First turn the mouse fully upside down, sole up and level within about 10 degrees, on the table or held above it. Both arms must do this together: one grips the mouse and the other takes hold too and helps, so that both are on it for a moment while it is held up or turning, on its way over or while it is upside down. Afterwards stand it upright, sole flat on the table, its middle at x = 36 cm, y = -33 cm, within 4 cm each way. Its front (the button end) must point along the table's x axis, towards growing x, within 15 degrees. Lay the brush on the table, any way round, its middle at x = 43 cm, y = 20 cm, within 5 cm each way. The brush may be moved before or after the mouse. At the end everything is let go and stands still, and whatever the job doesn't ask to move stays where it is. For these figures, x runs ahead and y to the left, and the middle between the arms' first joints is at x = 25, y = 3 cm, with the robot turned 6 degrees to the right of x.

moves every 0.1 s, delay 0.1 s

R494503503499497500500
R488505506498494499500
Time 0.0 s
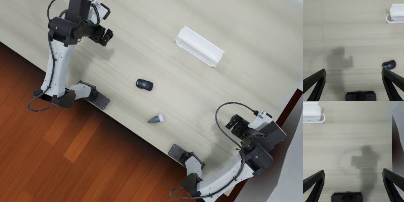C587 R593715237521591534582502443098 L447713337527589537580500441098

R471512514496485498500
R459516519495477497500
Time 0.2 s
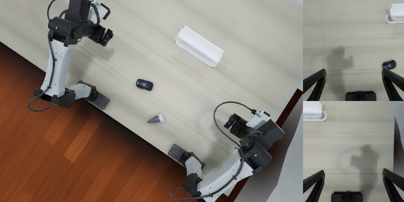C587 R591717238519592533585502447098 L447713337527589537580500441098

R445520525494469495500
R439522529493465494500
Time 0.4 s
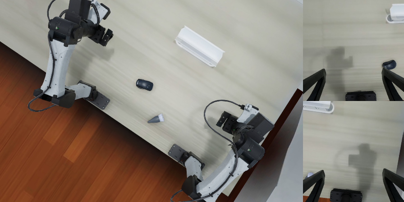C587 R582720242514594532591500459098 L447713337527589537580500441098

R436525531493463494500
R438526532493464493500
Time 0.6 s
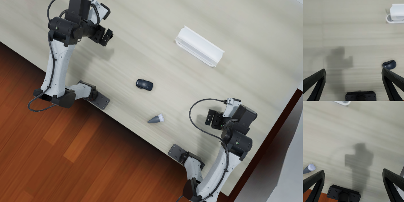C587 R570724247509595530598497480098 L447713337527589537580500441098

R439528533492464493500
R439530536491464494500
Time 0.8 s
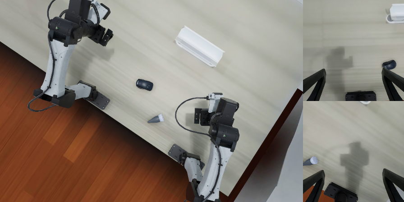C587 R562727250506596528600495497098 L447713337527589537580500441098

R439532536491463494500
R438532535492463494500
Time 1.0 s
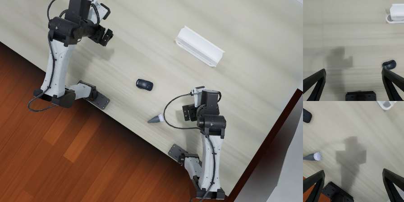C587 R550733255502597524598493518098 L447713337527589537580500441098

R437529536493462495500
R436526538494461496500
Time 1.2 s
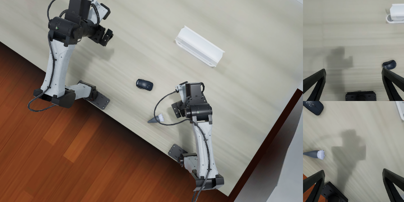C587 R537741261500599515590493543098 L447713337527589537580500441098

R435526538494460496500
R434528536493459497500
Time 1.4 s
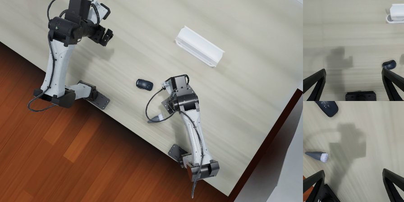C587 R529745266500599511582494557098 L447713337527589537580500441098

R435531532492459497500
R438532529491459497500
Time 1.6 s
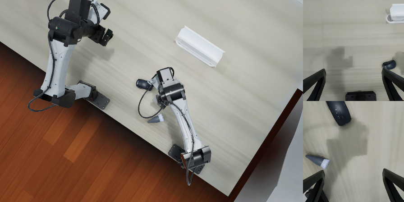C587 R515752274500600507564494576098 L447713337527589537580500441098

R448530521491467497500
R456528513492474498500
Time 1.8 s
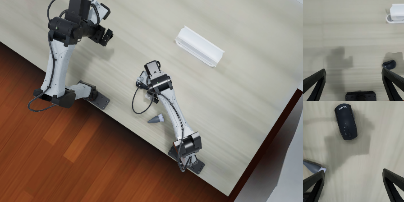C587 R504757281501600505548495588098 L447713337527589537580500441098

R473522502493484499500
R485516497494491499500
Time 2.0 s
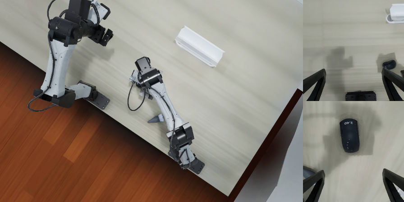C587 R497762285502600503537497593098 L447713337527589537580500441098

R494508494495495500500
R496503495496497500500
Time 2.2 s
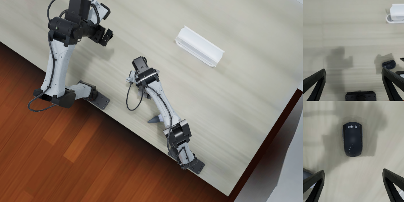C587 R495765285503600501533498594098 L447713337527589537580500441098

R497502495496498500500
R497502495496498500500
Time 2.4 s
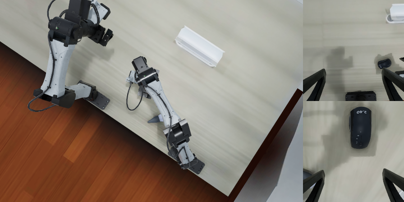C587 R495765285502600502532498595098 L447713337527589537580500441098

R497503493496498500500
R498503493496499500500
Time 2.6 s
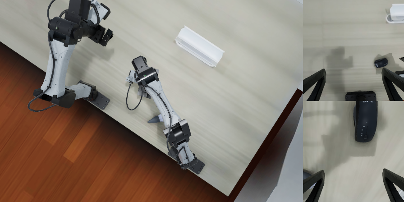C587 R495765285502600502532498595098 L447713337527589537580500441098

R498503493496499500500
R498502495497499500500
